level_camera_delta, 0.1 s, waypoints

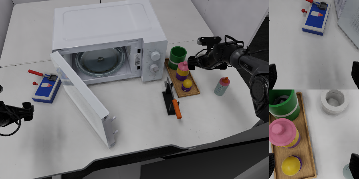R 291 651 608, 1 86 51, 100 -1 0, 99. L -386 576 343, -9 75 65, 99 0 14, 100. Camera 796, 0 80 59, 100 0 0

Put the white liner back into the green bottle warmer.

R525500550501494501501 L500501501500500500501
